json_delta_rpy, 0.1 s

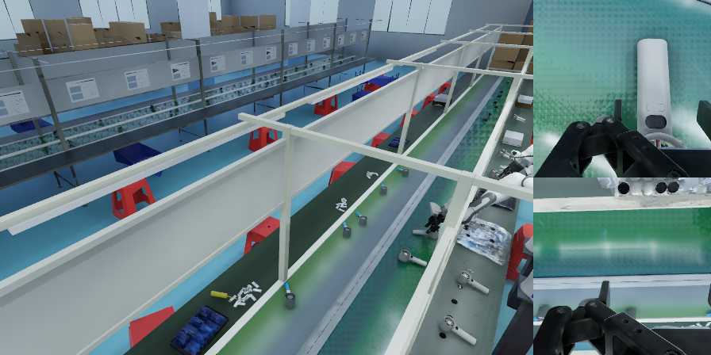R 345 -273 393, 45 1 -89, 2 100 2, 88. L 624 73 52, 42 17 -89, 35 -94 -1, 70. Camera 415 2119 1449, 54 -68 -49, -78 -62 0

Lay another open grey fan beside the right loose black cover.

{"left": {"position": {"x": 1.9, "y": 0.9, "z": -3.2}, "rotation": {"roll": -0.3, "pitch": 0.0, "yaw": -0.2}}}
